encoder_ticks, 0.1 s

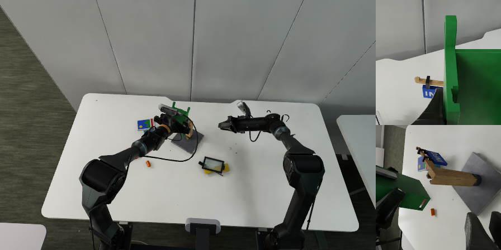R joints 3 120 -85 68 60 -38, 454 -108 187, 21 82 -53, 12 -56 -82, 16. L joints -25 104 -60 4 -10 -8, 463 90 217, 78 -38 -50, -40 -92 6, 78. Camera -80 48 1042, 53 0 -85, 4 -100 3
2084,3412,1085,2825,2729,1618,16,1765,3227,1361,2090,1931,1954,78

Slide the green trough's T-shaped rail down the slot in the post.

2084,3412,1085,2825,2729,1618,15,1761,3300,1409,2109,1699,1972,37
